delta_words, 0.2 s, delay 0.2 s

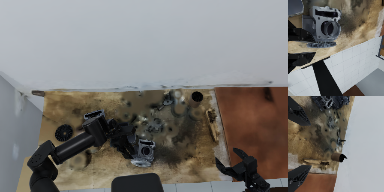R 404 1090 225, -34 57 75, 90 -1 43, 103. L -70 1202 229, 47 74 -48, -29 -39 -88, 26. Camera 1327, 0 89 45, 100 0 0

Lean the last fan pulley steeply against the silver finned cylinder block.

L left 53 up 19 away 18 tipaway 9 ccw 6 tipleft 5 open 1
